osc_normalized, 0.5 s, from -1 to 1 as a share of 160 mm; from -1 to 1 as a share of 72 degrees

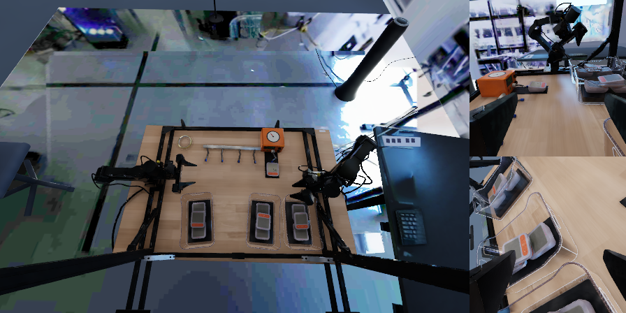R -75 -259 172, -5 79 -61, 73 -39 -57, 80. L -1 218 185, 1 -100 0, -100 -1 -6, 80. Camera -275 24 1013, 41 0 -91, 1 -100 1

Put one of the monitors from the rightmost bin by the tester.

[-0.511, -0.218, -0.038, -0.498, 0.200, -0.386, -1.00, 0.000, 0.000, 0.000, 0.000, 0.000, 0.000, -1.00]
